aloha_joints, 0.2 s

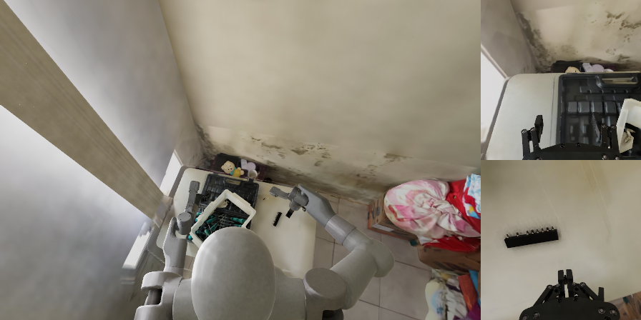R joints 44 49 -71 -88 19 65 40, 384 -257 61, 0 0 -100, 82 -57 0, 4. L joints 12 12 4 -106 -7 37 -4, 472 221 140, 82 -11 -56, -15 -99 -2, 70. Camera 26 -4 1269, 49 1 -87, 1 -100 -1
[0.209, 0.206, 0.071, -1.848, -0.125, 0.643, -0.069, 1.00, 0.766, 0.847, -1.246, -1.528, 0.338, 1.140, 0.693, 0.05]

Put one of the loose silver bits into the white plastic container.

[0.209, 0.206, 0.071, -1.848, -0.125, 0.643, -0.069, 1.00, 0.862, 0.860, -1.325, -1.582, 0.545, 1.191, 0.549, 0.00]
